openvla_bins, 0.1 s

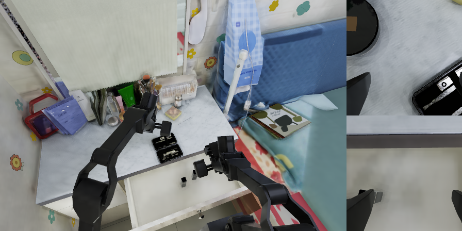R 164 203 793, -16 17 97, 95 -24 20, 75. L -95 61 822, 9 23 97, 98 14 -12, 86. Camera 747, 0 -62 -79

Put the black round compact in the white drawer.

128 128 128 128 128 128 221 120 123 131 131 119 108 255
